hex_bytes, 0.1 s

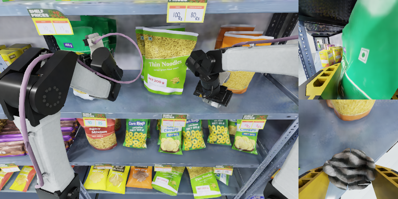R 257 387 498, 40 82 42, 76 -5 -65, 76. L -259 224 582, -77 -20 60, 61 1 79, 39. Camera 427, -1 62 79, 100 1 0

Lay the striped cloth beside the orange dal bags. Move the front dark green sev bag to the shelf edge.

82985481E80C80B7E94618027A27C67EC8027FFA57
